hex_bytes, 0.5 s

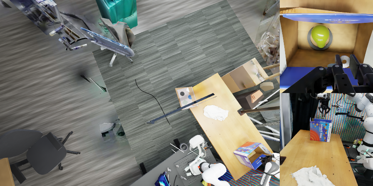R 1278 1736 -364, -2 100 -1, -78 -3 -62, 20. Camera 2015, 0 98 19, 100 0 0

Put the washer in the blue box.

712832AE080C7FE81FFF0
